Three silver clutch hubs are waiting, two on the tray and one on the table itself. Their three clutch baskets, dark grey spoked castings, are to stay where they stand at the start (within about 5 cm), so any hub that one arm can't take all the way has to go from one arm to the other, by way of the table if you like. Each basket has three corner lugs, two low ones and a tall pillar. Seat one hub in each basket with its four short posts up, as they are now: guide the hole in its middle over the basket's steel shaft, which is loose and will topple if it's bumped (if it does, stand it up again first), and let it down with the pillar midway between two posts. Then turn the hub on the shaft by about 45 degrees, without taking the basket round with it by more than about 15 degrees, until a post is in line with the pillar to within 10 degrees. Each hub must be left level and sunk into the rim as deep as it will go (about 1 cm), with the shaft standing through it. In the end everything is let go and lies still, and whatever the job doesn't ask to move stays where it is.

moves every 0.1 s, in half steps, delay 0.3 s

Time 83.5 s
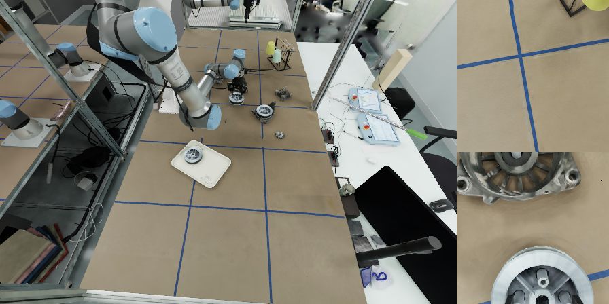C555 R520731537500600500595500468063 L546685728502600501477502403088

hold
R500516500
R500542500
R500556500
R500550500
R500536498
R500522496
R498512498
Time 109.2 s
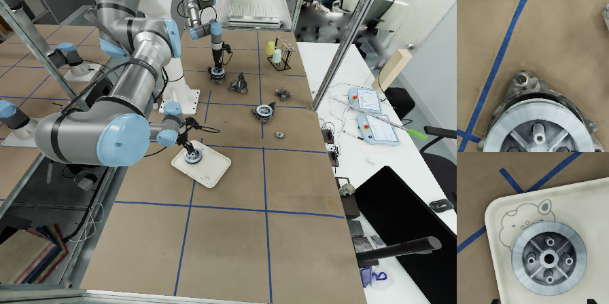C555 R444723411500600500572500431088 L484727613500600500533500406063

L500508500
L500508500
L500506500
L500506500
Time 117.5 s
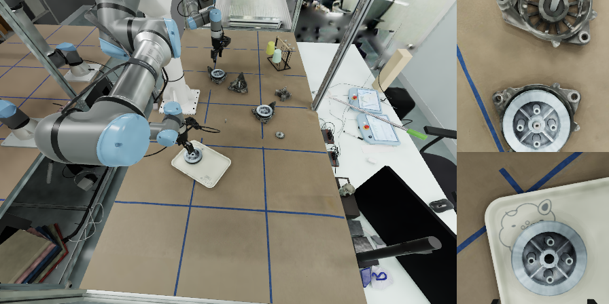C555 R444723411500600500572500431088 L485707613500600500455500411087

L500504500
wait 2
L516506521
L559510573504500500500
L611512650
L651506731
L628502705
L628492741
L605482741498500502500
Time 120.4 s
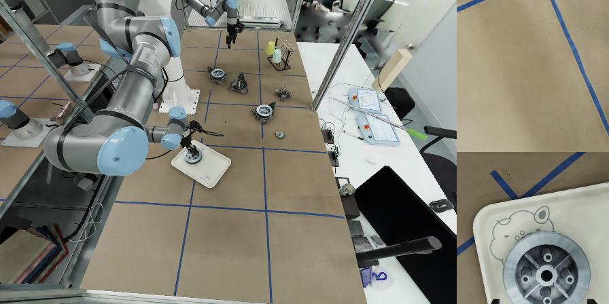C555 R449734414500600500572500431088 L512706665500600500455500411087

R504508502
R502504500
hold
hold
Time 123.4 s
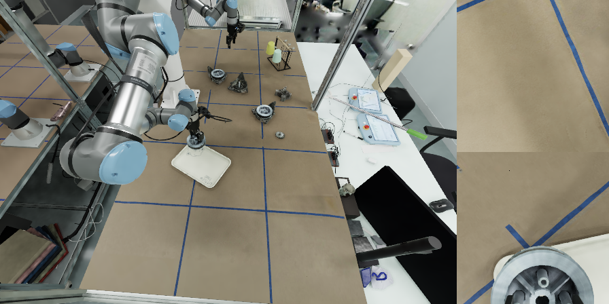C555 R459718434500600500569500428063 L512706665500600500455500411087

R551400636500508500490
R546410622502508500490
R541418609502506500490
R528440578
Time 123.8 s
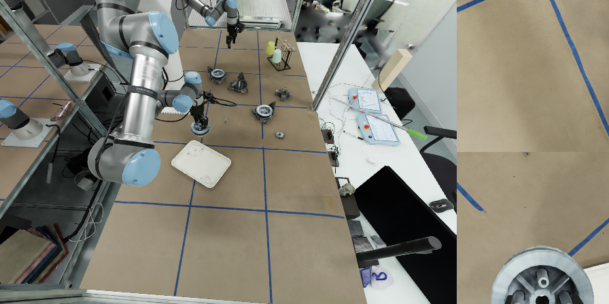C555 R466705452500600500566500425063 L512706665500600500455500411087

R517460551
R509476527
R505486514
R503492506
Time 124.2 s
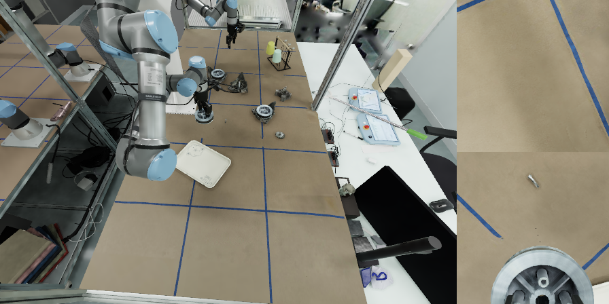C555 R470698462500600500565500424063 L512706665500600500455500411087

R500496504
R500496502
hold
hold
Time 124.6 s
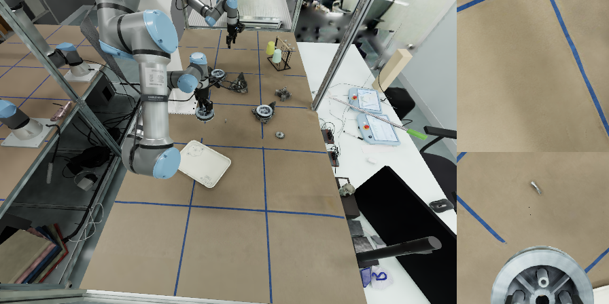C555 R470697464500600500565500424063 L512706665500600500455500411087

R503502508
R512518523500502500490
R525540548
R542568578500504500490
R559590615500506500490
R575606652500508500490
R588614688500508500490
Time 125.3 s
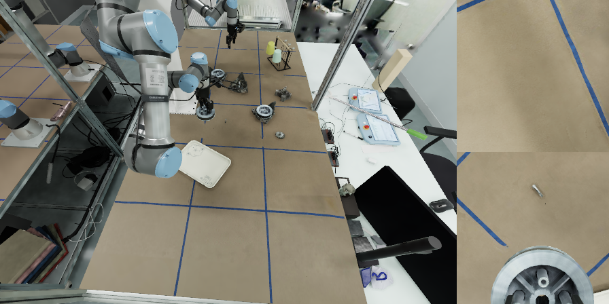C555 R472700467500600500564500424063 L512706665500600500455500411087

R599614720500510500490
R579586677500508500490
R583576699500508500490
R587564717500508500490
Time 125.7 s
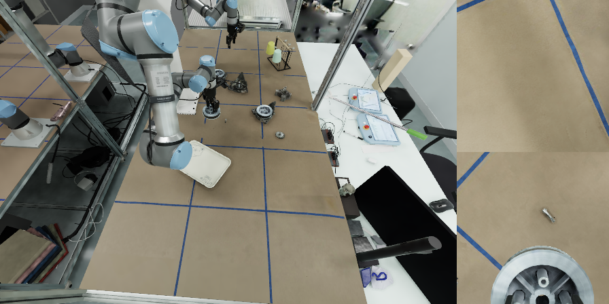C555 R481713486500600500562500422063 L512706665500600500455500411087

R594552748500510500490
R576536702502508500490
R575520716502508500490
R574504722502508498490
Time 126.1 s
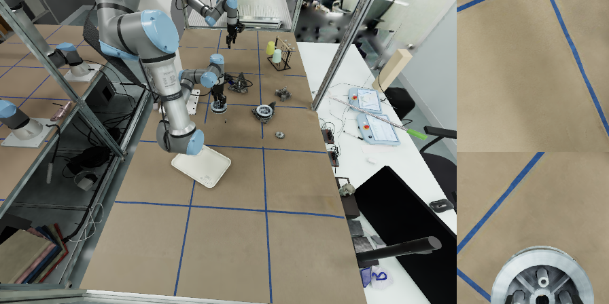C555 R492723510500600499559500419063 L512706665500600500455500411087

R575488736502508498490
R573474738502508498490
R564462725500508500490
R553454698500508500490
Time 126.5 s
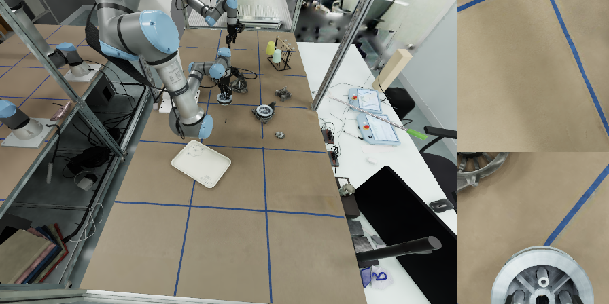C555 R501725536500600500556500417063 L512706665500600500455500411087

R542454663500506500490
R530462620
R517472577
R510482545
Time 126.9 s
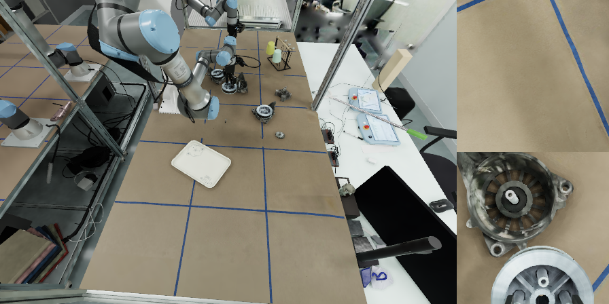C555 R508721562500600499553500415063 L512706665500600500455500411087

R506490525
R503494514
R503496510
R501496506
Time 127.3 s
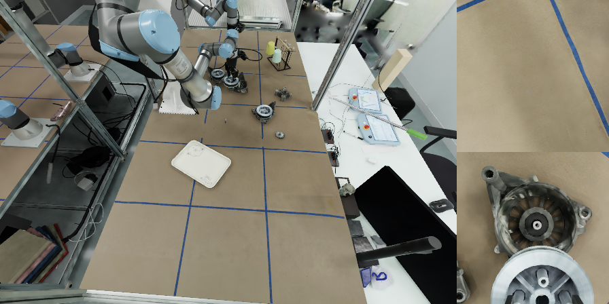C555 R510718571500600499553499415063 L512706665500600500455500411087

R501498506
R500498504
R500498504
R511498511
R520498516
R528500521502502500490
R537498525
R539500526
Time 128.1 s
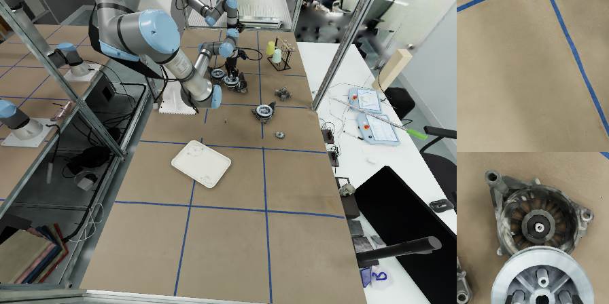C555 R511718572500600499553499415063 L512706665500600500455500411087

R539500526
R541500526
R539500526
R530498521500502500490
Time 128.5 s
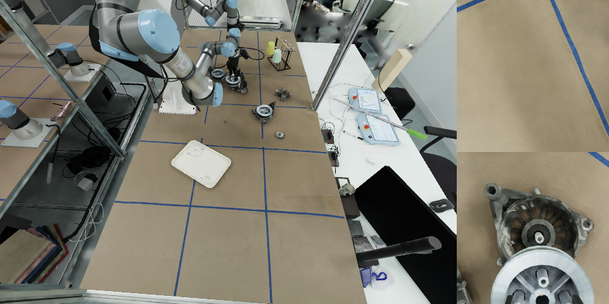C555 R515719574500600499552500414063 L512706665500600500455500411087

R530498521
R528498519
R526498520
R526498520
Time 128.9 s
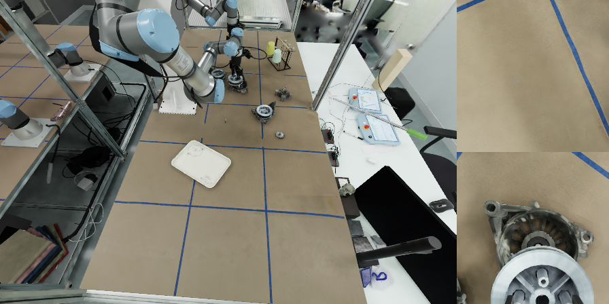C555 R519719576500600499551500414063 L512706665500600500455500411087

R524498518
R524498518
R522498516
R519500514
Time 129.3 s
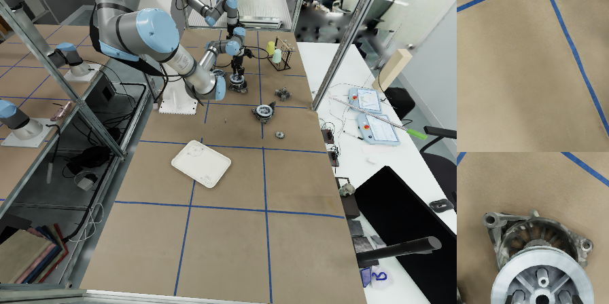C555 R522719578499600499551499414063 L512706665500600500455500411087

R517502514
R515504513
R513504511
R513504511
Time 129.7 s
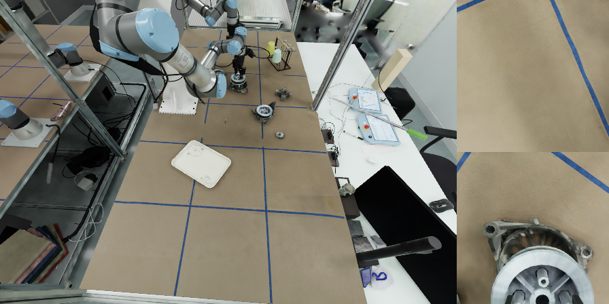C555 R524719580499600499551499414063 L512706665500600500455500411087

R511504511
R509504509
R507504507
R507504505
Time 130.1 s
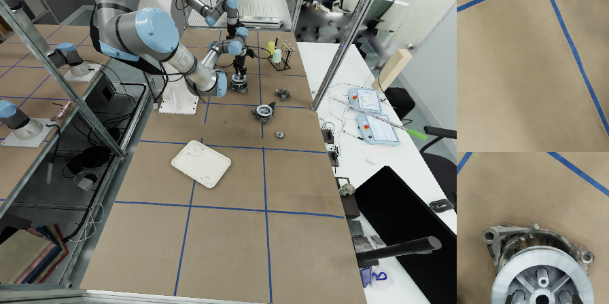C555 R525720581499600499551499414063 L512706665500600500455500411087

R505504506
R505504506
R505504506
R503504506
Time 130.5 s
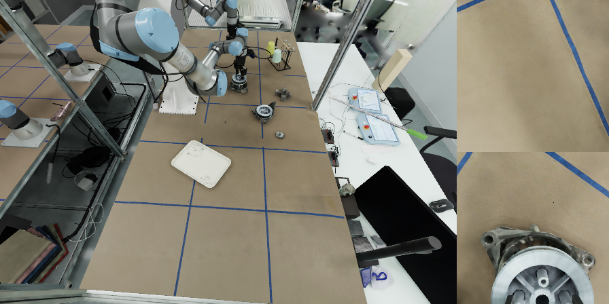C555 R526721581499600499551499414063 L512706665500600500455500411087

R503504506
R502504504
R502504504
R502504504
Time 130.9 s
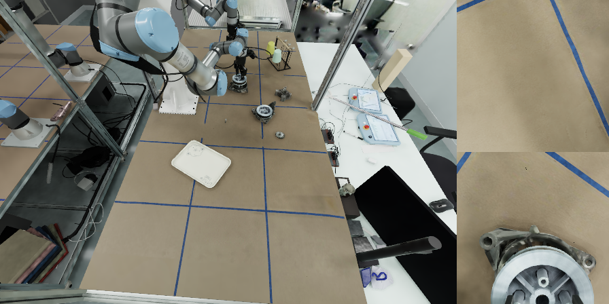C555 R526722581499600499551499414063 L512706665500600500455500411087

R500506504
R500504504
R500502504
R500502504
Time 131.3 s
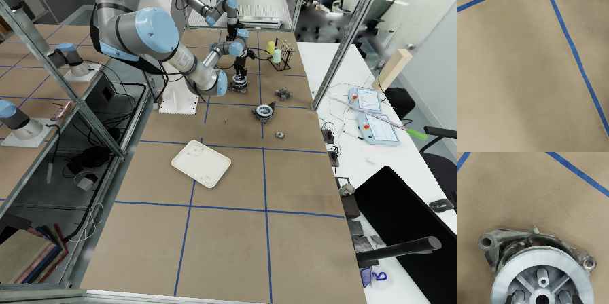C555 R527723581499600499551499414063 L512706665500600500455500411087

R500500504
R500500504
R498498504
R498498504
R498498504
R498500504
R498500504
R500502504
R500504502
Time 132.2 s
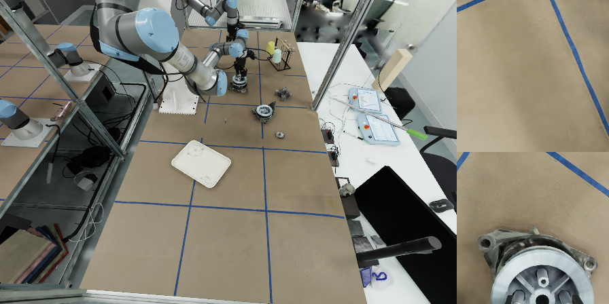C555 R527724581500600499551500414063 L512706665500600500455500411087

R500504502
R500504502
R500504502
R500504502
R500506502
R500506500
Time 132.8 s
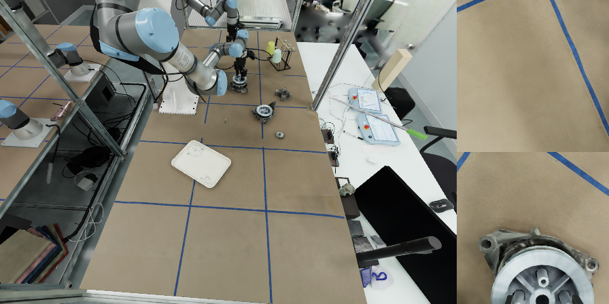C555 R527724581500600499551500414063 L512706665500600500455500411087

R500506500
R498506500
R498506500
R498508500
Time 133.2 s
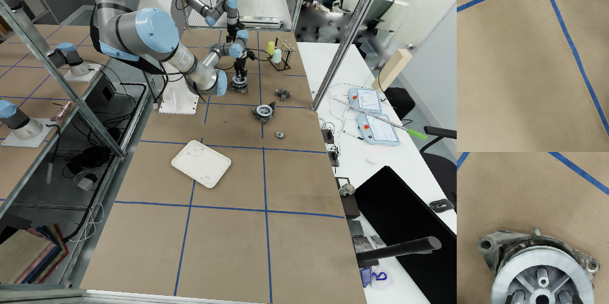C555 R527725582500600499551500414063 L512706665500600500455500411087

R500508500
R500508500
R500508498
R500508500
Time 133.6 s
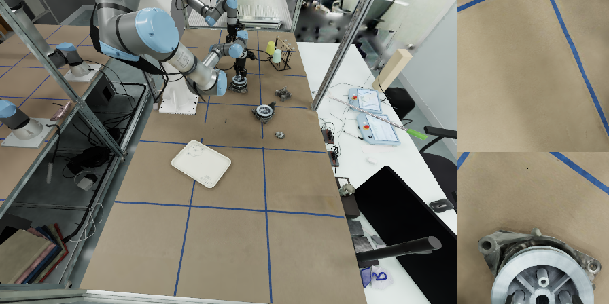C555 R527725582500600500551500414063 L512706665500600500455500411087

R500508500
R500508500
R500508500
R500506500
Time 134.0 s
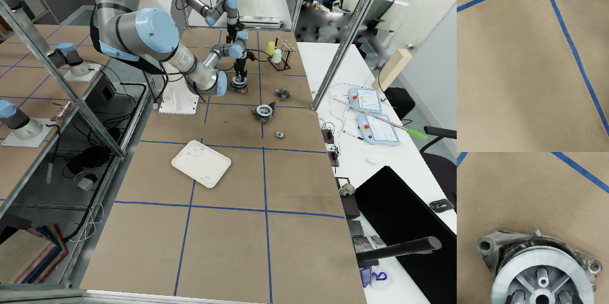C555 R527726582500600499551500414063 L512706665500600500455500411087

R500506500
R500506500
R500508500
R500508500
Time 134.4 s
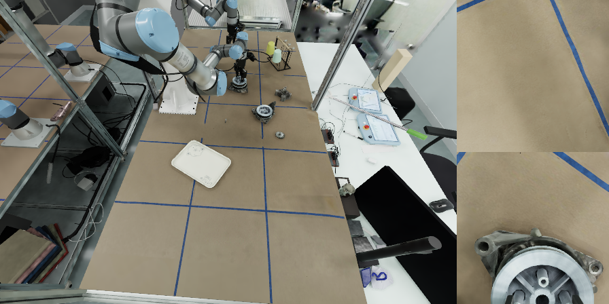C555 R527727582500600499551500414063 L512706665500600500455500411087

R500508500
R500508500
R500508500
R500506500
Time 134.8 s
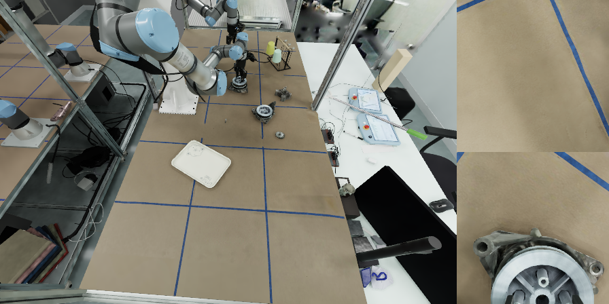C555 R527728582500600499551500414063 L512706665500600500455500411087

R500506500
R500508500
R500508500
R500508500
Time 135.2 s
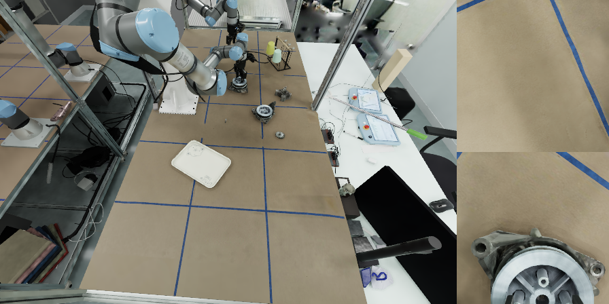C555 R527729582500600499551500414063 L512706665500600500455500411087

R500508500
R500508500
R500506500
R500506500
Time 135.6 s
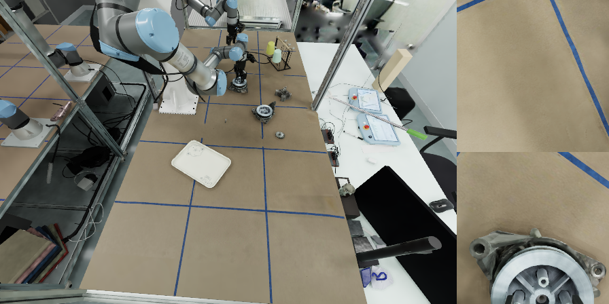C555 R527730581500600499551500414063 L512706665500600500455500411087

R500508500
R500508500
R500508502
R500508502
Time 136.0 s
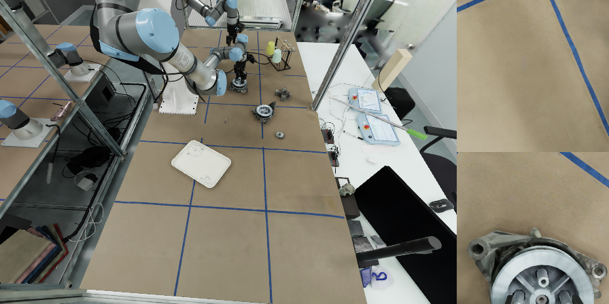C555 R527731581500600499551500414063 L512706665500600500455500411087

R500508502
R500504502
R500504502
R500504500
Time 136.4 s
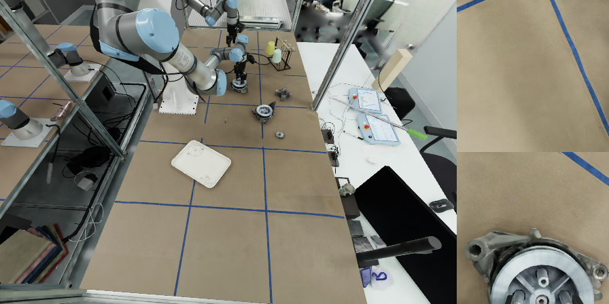C555 R527732581500600499551500414063 L512706665500600500455500411087

R500504500
R498504500
R498506500
R498506500
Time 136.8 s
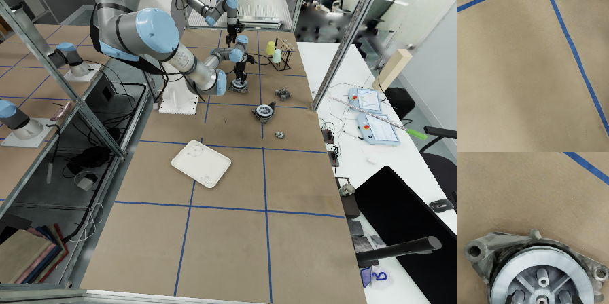C555 R527733582500600500551500414063 L512706665500600500455500411087

R500506500
R500504500
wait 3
R500498498
R500496498
R500496498
R500496498
R500496498500490500490
R500498498500478500490
R500500496500456500490
